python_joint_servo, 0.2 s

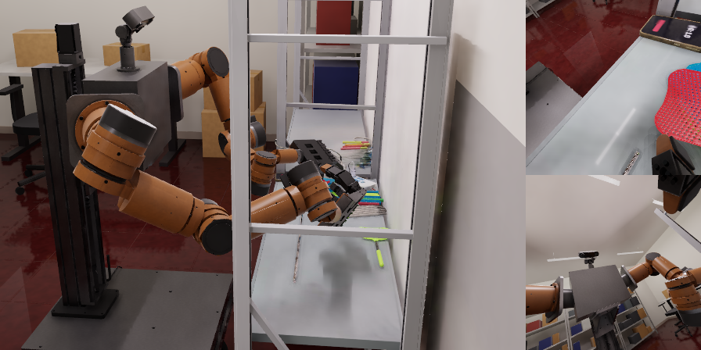R joints 151 -94 91 48 54 -63 -113, 520 -75 220, -58 56 59, 21 -60 77, 116, tips -96 -58 161, -151 -179 143, -128 -201 140, -37 -90 44, -19 -109 35. L joints -119 -101 -62 58 -110 99 -67, 491 344 41, -24 19 -95, 21 97 14, 135, tips -94 52 164, -168 196 131, -145 219 127, -37 90 43, -18 109 35. Camera 508 -1777 851, -9 93 -34, 100 10 0
right.servo_j([2.638, -1.643, 1.588, 0.846, 0.941, -1.102, -1.969])
right.gripper.move(0.116)
right.move_thumb(-0.096, -0.058, 0.161)
right.move_index(-0.151, -0.179, 0.143)
right.move_middle(-0.128, -0.201, 0.140)
right.move_ring(-0.037, -0.090, 0.044)
right.move_little(-0.019, -0.109, 0.035)
left.servo_j([-2.077, -1.770, -1.074, 1.017, -1.921, 1.732, -1.162])
left.gripper.move(0.135)
left.move_thumb(-0.094, 0.052, 0.164)
left.move_index(-0.168, 0.196, 0.131)
left.move_middle(-0.145, 0.219, 0.127)
left.move_ring(-0.037, 0.090, 0.043)
left.move_little(-0.018, 0.109, 0.035)

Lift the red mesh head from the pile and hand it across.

right.gripper.move(0.115)
right.move_index(-0.152, -0.179, 0.143)
right.move_ring(-0.037, -0.090, 0.043)
left.servo_j([-2.062, -1.764, -1.070, 1.026, -1.919, 1.732, -1.168])
left.move_thumb(-0.093, 0.052, 0.164)
left.move_index(-0.169, 0.196, 0.130)
